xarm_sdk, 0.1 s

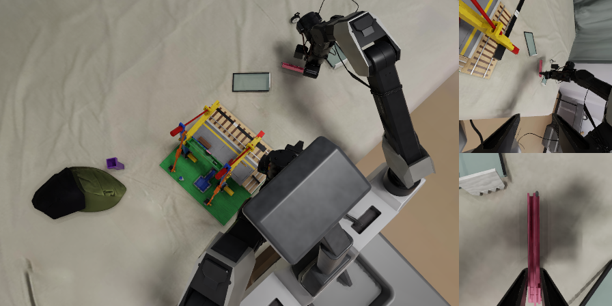R 403 -436 38, 1 0 -100, 52 -85 1, 13. L 220 -139 270, 22 -76 -61, 36 -51 78, 43. Camera 207 104 1060, 15 -14 -98, -67 -74 0
right.set_servo_cartesian([403.2, -436.4, 37.8, 179.6, -0.1, 31.4])
right.set_gripper_position(114)
left.set_servo_cartesian([220.4, -138.5, 269.7, 128.0, 9.4, 23.6])
left.set_gripper_position(384)

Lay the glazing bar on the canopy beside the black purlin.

right.set_servo_cartesian([385.7, -416.2, 64.3, 183.2, -1.2, 33.3])
right.set_gripper_position(0)
left.set_servo_cartesian([223.3, -139.8, 264.2, 128.1, 9.5, 23.7])
left.set_gripper_position(375)
